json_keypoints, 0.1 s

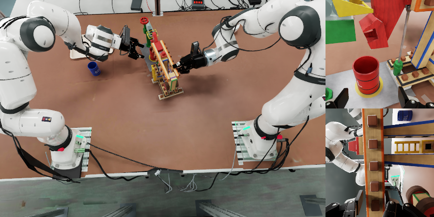R 320 -76 211, -29 96 -1, -3 -2 -100, 41. L 553 100 82, -1 -85 -53, -100 0 1, 86. Camera -257 11 1030, 39 -1 -92, -5 -100 -1
{"right": {"points": [354.8, -191.2, 212.1, 320.6, -76.0, 241.9, 318.7, -77.0, 181.1]}, "left": {"points": [554.2, 201.2, 146.4, 500.5, 99.8, 82.8, 606.1, 99.7, 81.6]}}

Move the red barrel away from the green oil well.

{"right": {"points": [354.6, -191.1, 212.4, 320.4, -75.8, 241.8, 318.6, -76.8, 181.4]}, "left": {"points": [568.7, 186.9, 133.3, 519.7, 81.3, 73.0, 625.3, 84.9, 73.5]}}
